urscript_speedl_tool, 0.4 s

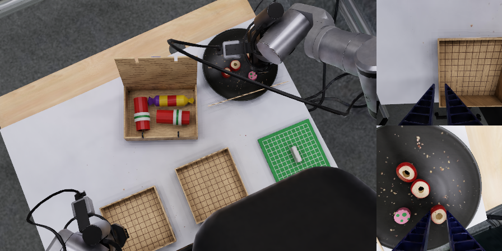R 172 1099 383, -19 97 15, -9 -17 98, 29. L -196 1059 -103, -3 100 8, 92 -1 38, 20. Camera 1129, 0 99 17, 100 0 0

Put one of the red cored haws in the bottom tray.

speedl(in_tool([0.010, -0.002, -0.036, 0.01, 0.00, 0.01]), a=5) # right
rq_move(219) # right
speedl(in_tool([0.000, 0.000, 0.000, 0.00, 0.00, 0.00]), a=5) # left
rq_move(208) # left
